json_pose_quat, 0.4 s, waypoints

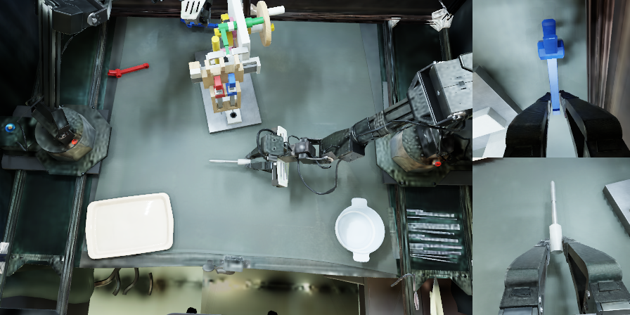R -52 -21 43, -1 84 -53, 100 1 -1, 12. L 373 115 44, -4 -15 -99, 99 -15 -2, 8. Camera -303 -5 972, 27 2 -96, 4 -100 -1
{"right": {"position": [-0.052, -0.021, 0.043], "rotation": [0.345, -0.616, -0.623, -0.337], "gripper": 0.012}, "left": {"position": [0.373, 0.115, 0.044], "rotation": [0.044, 0.757, 0.649, -0.064], "gripper": 0.008}}

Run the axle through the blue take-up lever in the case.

{"right": {"position": [-0.005, -0.043, 0.158], "rotation": [0.305, -0.471, -0.683, -0.467], "gripper": 0.000}, "left": {"position": [0.351, 0.116, 0.172], "rotation": [0.062, 0.765, 0.637, -0.074], "gripper": 0.000}}
